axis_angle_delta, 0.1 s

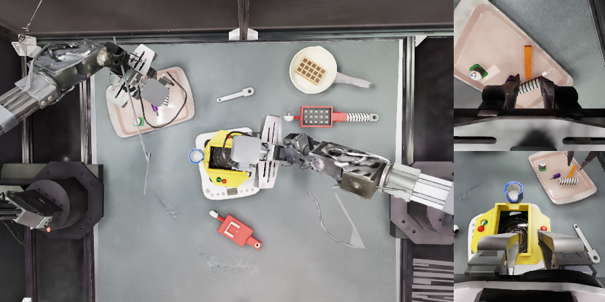R 137 13 114, 7 72 -69, 100 -9 0, 20. L 290 233 49, -11 -17 -98, 84 -55 0, 27. Camera 149 -1 773, -3 6 -100, 0 -100 -6

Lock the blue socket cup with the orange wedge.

right position: 0.0 0.0 0.0; rotation: 0.20 -0.60 0.77 0.1; gripper: 1.9
left position: -0.2 0.3 -0.9; rotation: -0.42 0.60 0.68 0.5; gripper: 2.7
